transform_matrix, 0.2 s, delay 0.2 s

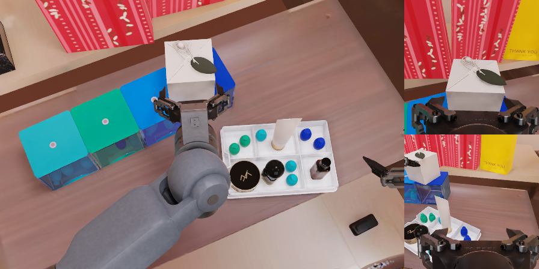R 300 -331 210, 78 23 -58, 28 -96 0, 103. L 537 -7 203, 82 -18 -54, -22 -98 0, 103. Camera 114 98 1044, 34 -11 -93, -29 -96 0
right matrix: 0.557 0.279 0.782 0.300 0.161 -0.960 0.228 -0.331 0.815 -0.001 -0.580 0.210; gripper: 0.103
left matrix: 0.527 -0.215 0.822 0.537 -0.112 -0.977 -0.184 -0.007 0.843 0.005 -0.538 0.203; gripper: 0.103

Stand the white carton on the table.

left matrix: 0.524 -0.216 0.824 0.553 -0.113 -0.976 -0.185 -0.011 0.844 0.004 -0.536 0.194
